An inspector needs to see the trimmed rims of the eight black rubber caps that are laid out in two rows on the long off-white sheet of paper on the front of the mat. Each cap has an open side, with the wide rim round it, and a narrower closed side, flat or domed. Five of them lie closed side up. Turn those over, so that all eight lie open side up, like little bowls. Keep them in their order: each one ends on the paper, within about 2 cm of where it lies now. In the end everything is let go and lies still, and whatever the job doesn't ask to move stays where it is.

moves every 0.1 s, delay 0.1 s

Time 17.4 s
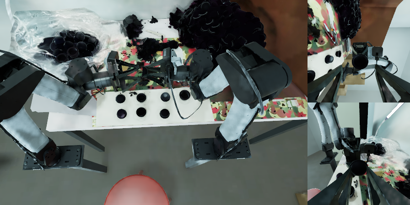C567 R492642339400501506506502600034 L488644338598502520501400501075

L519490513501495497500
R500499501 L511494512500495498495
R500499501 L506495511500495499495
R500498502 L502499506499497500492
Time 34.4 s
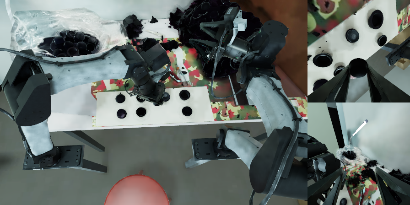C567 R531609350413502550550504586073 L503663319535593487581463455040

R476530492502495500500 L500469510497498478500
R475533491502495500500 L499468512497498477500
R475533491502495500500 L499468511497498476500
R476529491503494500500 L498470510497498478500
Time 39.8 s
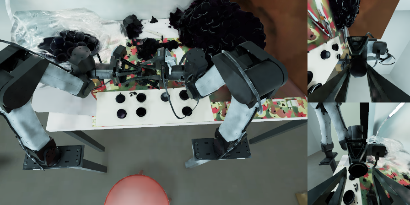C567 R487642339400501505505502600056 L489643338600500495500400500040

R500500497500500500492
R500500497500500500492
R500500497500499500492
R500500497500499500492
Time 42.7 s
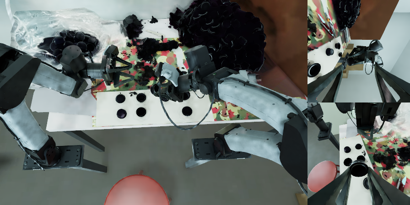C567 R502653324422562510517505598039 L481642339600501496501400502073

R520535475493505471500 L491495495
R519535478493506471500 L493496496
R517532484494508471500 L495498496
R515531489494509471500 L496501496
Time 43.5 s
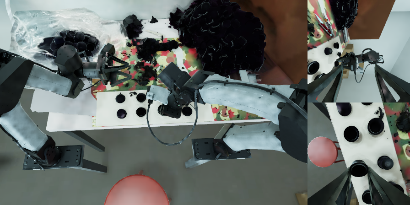C567 R508671313470595505525503597040 L479640338600500497500400500073

R512513496494508472500 L497503498
R515513494494507472500 L497502499
R517510493494506477500 L498502499
R516510493495505482500 L498502500
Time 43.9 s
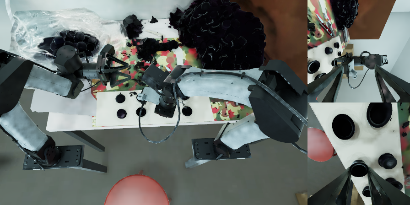C567 R509675313493600502530500596040 L479640337600500497500400500073

R514509494496505486500 L498502499
R507507496497503491500 L498501499
R501504498498502496500 L498501500
R499502500499502499500 L498501500
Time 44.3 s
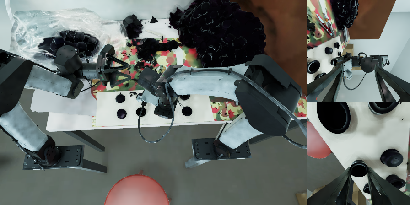C567 R511676312500600501532499595040 L479640337600500497500400500073

L498502500
L498502500
R500501498 L498502500
R501501498 L498502499
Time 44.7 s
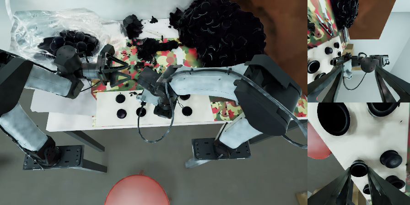C567 R510676313499600501532499595040 L479640337600500497500400500073

R501501498 L498502499
R501501498 L498502499
R502501498 L499501500
R501501498
R502502498
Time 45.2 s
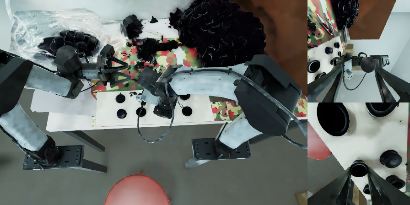C567 R510676313499600501533499594040 L479640337600500497500400501073

R502501498
R502502498
R502502498
R502502498
R502502498
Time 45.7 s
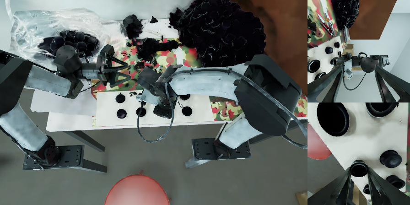C567 R510676313499600501533499594040 L479640337600500497500400501073

R504506497497500496500
R506509495496500495500
R505505496497500496520
R505501496499500498520
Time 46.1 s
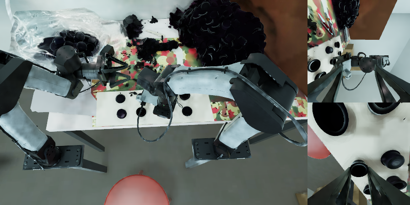C567 R511677312502600500533500594046 L478641337600501497501400502073

R504491497499502499513
R504481497499505499500
R503465501499506499500
R503451506500507500500
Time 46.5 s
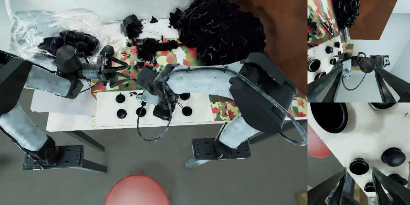C567 R511674312503600499536500593058 L478641337600501497501400502073

R505461519499505499500
R511477527497504497500
R515493526495502495500
R512507520495499495500
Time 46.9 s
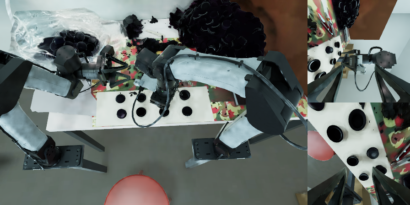C567 R510663322501600500543500590059 L478641337600501497501400502073

R507511515497498497500
R503510514
R501508515500499501500
R498507516
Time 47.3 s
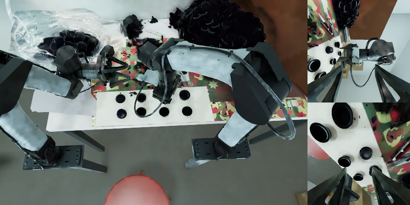C567 R512667326505600497543501590059 L478641337600501497501400502073

R498506514
R498505510
R498506508502499502500
R499507506502500502500
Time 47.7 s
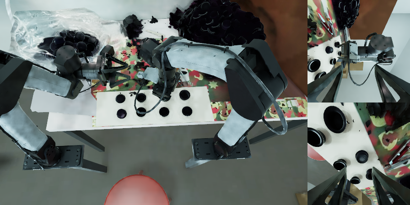C567 R512668328504600498544501590059 L478641337600501497501400502073

R499509506502501502500
R502511503
R504511501
R505509499
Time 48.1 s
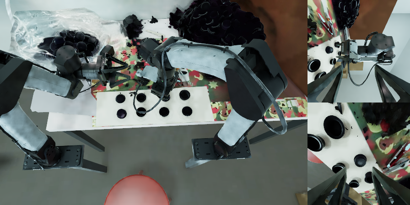C567 R510669330501600500544499590059 L478641337600501497501400502073

R505508499
R506507498
R506507498
R506507498
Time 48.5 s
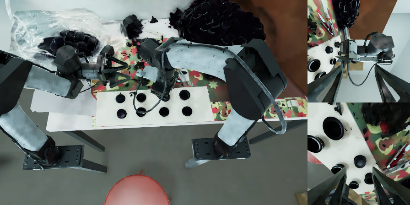C567 R510669331500600501544499590059 L478641337600501497501400502073

R507507498
R506507498
R506507497
R506507497
R506507497
R506507497
R506507497
R509515497499499499500
R511523497
R510521497
R505518500
R501516502500498500500
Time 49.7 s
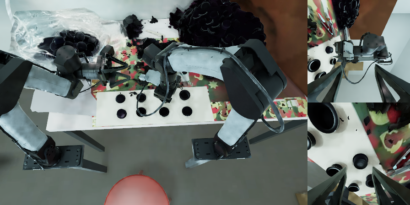C567 R513674329502600499545500590059 L478641337600501497501400502073

R501516501
R503515500
R503512499
R499505502500499500495
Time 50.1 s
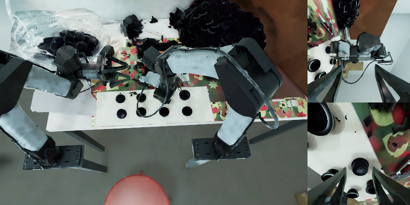C567 R512678330502600499544500590059 L478641337600501497501400502073

R495500504500500501495
R496499503500500501493
R496497503
R497498502
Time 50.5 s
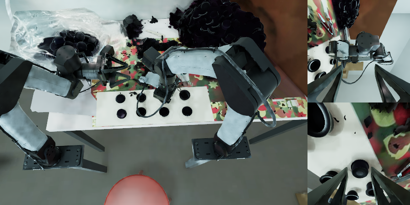C567 R512679330502600499544500590051 L478641337600501497501400502073

R497498502
R497498502
R497498502
R497498502
R497498502
R498498501
hold
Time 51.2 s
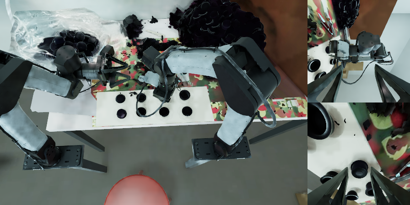C567 R511678331501600500544499590051 L478641337600501497501400502073

hold
hold
R500500499499500500495
R500500499499500500495
R500500499500500500492
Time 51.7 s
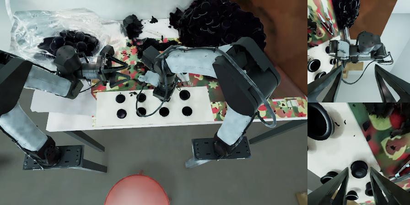C567 R511678331501600500544499590047 L478641337600501497501400502073

R500501499499500500492
R500501498499500500492
R500501498499500500492
R500501498499500500492
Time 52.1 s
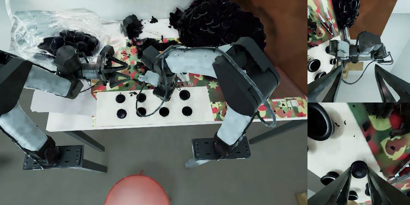C567 R511678331501600500544499590037 L478641337600501497501400502073

R500501499499500500492
R500501499500500500492
R500501499500500500495
R500500499500500500495
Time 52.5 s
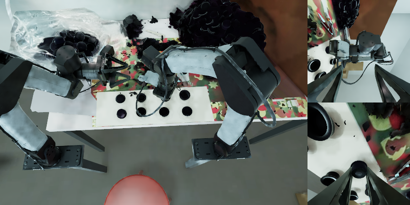C567 R511678331501600500544499590033 L478641337600501497501400502073

R499491499501499505506
R498482500503497511500
R497474500504496518500 L500501500
R496468501506494524500 L500502500500499500500
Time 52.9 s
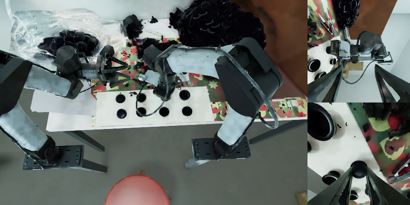C567 R511676331497600501544501590033 L478640337600501497501400502073

R492468501507493527500 L501503501
R488470501507492528500 L501505502500498500500
R484471501507491528500 L502505502
R482471502508491529500 L503507503
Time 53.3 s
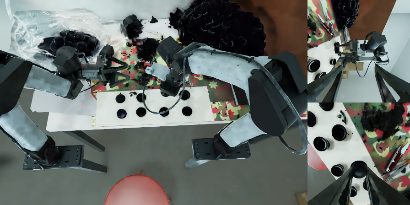C567 R511667332474596506541505591033 L478640337600500498500400501073

R480470503508490530500 L504509502498498501500
R478470504509490530500 L505510502498497501500
R476469505510490531500 L505511502498497501500
R474468505510490531500 L506511502498497501500
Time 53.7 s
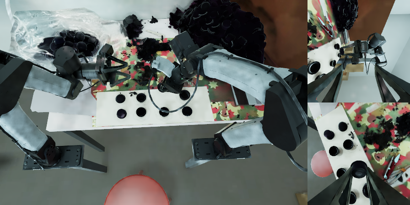C567 R507659333447584510533510594033 L479640338600500501500400500073

R473468506510490531500 L507511502498498501500
R471466508511491532500 L507511502497498501500
R472468507512491532500 L507511501497498501500
R474469506512491533500 L507510501498498501500
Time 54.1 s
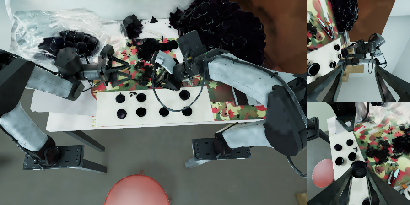C567 R501653335427567510525512596033 L480641338600500502500400499073

R477469506512492533500 L506510501498498501500
R480470507512492534500 L505510501497499501500
R482473506512492533500 L511512504496498501500
R485476504511492531500 L516514505495498501500
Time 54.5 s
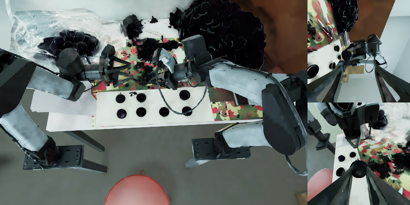C567 R496650337411544511517512598033 L481641339600499504499400499073

R488476502511493525500 L516513506495498501500
R490473502513493526500 L514508507497498501500
R492472502514493528500 L513503508
R498478498513494527500 L513503506
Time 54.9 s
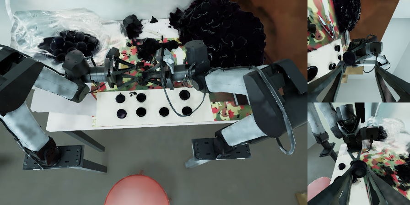C567 R493648338404526508511510599033 L485643338600500504500400502073

R502477494513494525500 L514505505
R503471493514496520500 L511507504
R501468495514497515500 L506507503498500501500
R499472496511498509500 L501506501
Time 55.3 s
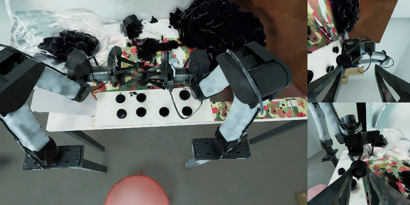C567 R492647338400506506506508599033 L487642339600500505500400501073

R498480498508498506500 L499505499499501501500
R498487498505499503500 L500505498
R499489499505499503500 L501505498
R500491498504500502500 L500505499
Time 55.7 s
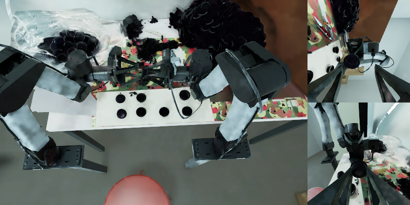C567 R492645339400503505506505600033 L487642339600500505500400501073

R500491498504500502500 L500505499
R500491498504500502500 L501505499
R500491499504500502500 L501505499
R501491499504500502500 L500505499
R500491499504500502500 L500505499
R500491498504500502500 L501505499
R500491498504500502500 L501505499
R500491499504500502500 L500505499
R501491499504500502500 L501505499
R500491499504500502500 L501505499
R500491499504500502500 L503516497498502502500
R500492499505500502500 L505527495498504503500
R500492499505500502500 L507524499499502502500
R500492499505500502500 L508516503500500501500
R500492499505500502500 L513506503501500500500
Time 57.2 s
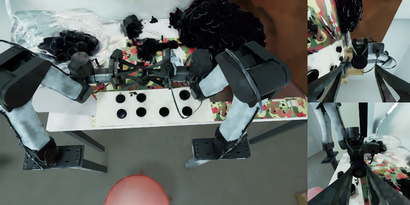C567 R492644339400503505506505600033 L487647339600502505501400503073

R500492499505500502500 L517503502501500501500
R500492499505500502500 L520505502
R500492499505500502500 L519508503
R500492499505500502500 L514509504499499502495
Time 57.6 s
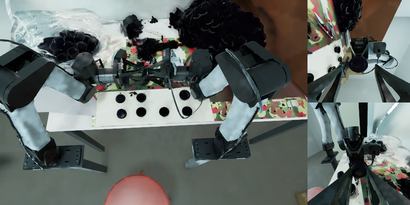C567 R492644339400503505506505600033 L492646338600501503501400501073

R500492499504500502500 L510510505499499502495
R500493499504500502500 L504508503498499501492
R500494499503500501500 L500504502498500501492
R500496499 L500504501498500501492
